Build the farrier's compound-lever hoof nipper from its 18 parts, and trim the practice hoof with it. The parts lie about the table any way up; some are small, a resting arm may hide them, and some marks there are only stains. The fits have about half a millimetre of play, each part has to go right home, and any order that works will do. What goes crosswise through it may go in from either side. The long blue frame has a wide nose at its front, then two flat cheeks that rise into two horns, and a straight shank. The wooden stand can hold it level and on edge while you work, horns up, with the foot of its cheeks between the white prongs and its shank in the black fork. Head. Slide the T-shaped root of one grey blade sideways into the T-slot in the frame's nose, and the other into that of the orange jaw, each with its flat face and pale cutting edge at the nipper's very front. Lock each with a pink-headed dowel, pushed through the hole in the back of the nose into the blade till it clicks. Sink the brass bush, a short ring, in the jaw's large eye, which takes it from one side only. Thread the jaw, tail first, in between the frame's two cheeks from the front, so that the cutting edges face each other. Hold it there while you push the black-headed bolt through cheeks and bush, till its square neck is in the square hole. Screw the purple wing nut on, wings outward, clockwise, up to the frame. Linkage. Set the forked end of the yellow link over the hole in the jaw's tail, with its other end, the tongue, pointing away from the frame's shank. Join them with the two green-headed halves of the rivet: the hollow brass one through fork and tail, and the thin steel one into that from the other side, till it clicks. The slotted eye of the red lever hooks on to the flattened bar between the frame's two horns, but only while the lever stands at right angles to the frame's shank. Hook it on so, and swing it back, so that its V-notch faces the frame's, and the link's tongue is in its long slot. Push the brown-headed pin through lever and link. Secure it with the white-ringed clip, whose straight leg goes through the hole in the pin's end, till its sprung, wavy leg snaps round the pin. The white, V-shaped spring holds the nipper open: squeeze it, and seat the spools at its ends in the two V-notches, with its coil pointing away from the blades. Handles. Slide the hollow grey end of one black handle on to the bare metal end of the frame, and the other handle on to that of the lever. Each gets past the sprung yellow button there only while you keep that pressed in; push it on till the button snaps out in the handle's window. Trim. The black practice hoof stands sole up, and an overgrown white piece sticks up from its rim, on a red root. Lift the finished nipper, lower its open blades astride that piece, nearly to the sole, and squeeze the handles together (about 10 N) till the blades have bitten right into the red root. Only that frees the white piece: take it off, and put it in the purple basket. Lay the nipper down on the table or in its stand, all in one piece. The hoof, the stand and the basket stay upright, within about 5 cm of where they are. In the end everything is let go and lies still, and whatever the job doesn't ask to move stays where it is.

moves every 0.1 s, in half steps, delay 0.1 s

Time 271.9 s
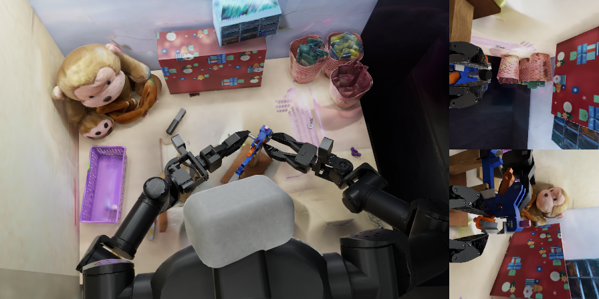C569 R529787368416519551553509584032e615722279 L515779371579508561504400507021e424744262

L502500502508500497490
L502500500508500493490
L500502498508500495490
hold
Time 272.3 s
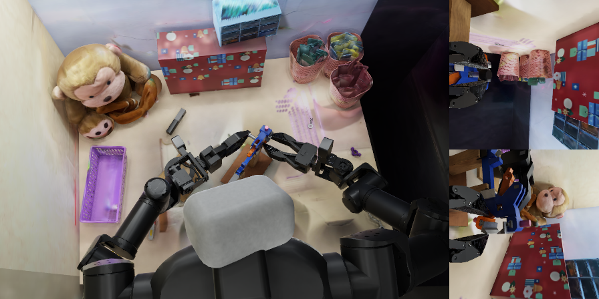C569 R529787368416519551553509584032e615722279 L515778370579502562502400502021e425744263

hold
hold
hold
L500500500
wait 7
R500500498
R500502498
hold
hold
hold
hold
L500500500492500505490
L500498500481500513490
